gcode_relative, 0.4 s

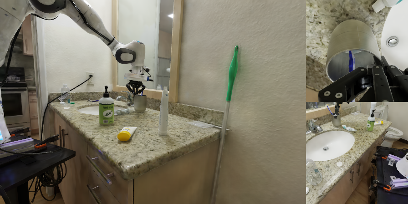R 611 -329 99, 24 20 -95, -36 93 11, 6. Camera -282 -843 221, 91 39 -15, 40 -92 4

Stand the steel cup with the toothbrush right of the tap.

G91 G1 X-0.1 Y0.3 Z0.9 A0.3 B0.0 C0.1 S0.0
